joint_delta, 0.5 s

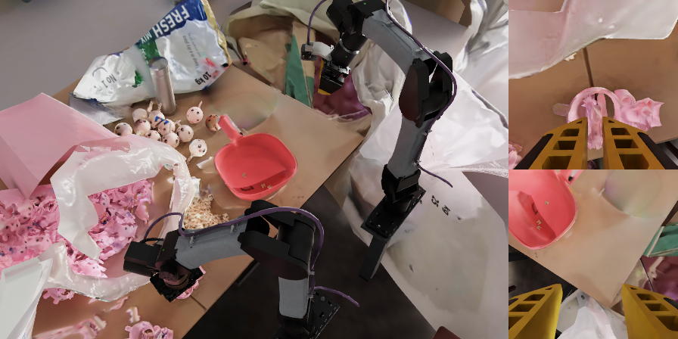R joints -23 93 94 -81 -22 -51, 316 -286 234, 30 28 -91, 51 -85 -9, 54. L joints 28 94 54 -42 13 38, 282 323 49, 23 -13 -96, -20 -98 9, 9. Camera -165 580 1137, 39 -46 -80, -77 -64 0

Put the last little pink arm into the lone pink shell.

L499501501514495499491
